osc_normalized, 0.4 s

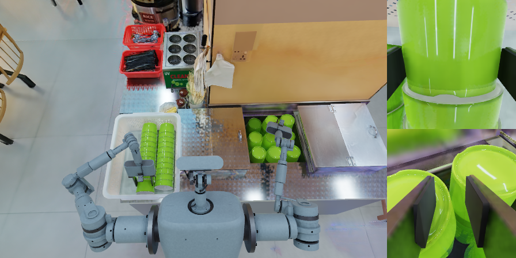R 709 -562 45, 76 -34 -56, -41 -91 0, 28. L 290 320 96, -35 -1 -94, -3 100 0, 87. Camera -92 5 1427, 48 2 -88, -1 -100 -2

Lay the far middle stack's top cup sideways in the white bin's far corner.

[0.000, 0.000, 0.000, 0.000, 0.000, 0.000, 0.37, 0.027, 0.010, -0.005, 0.000, 0.000, 0.000, -0.36]
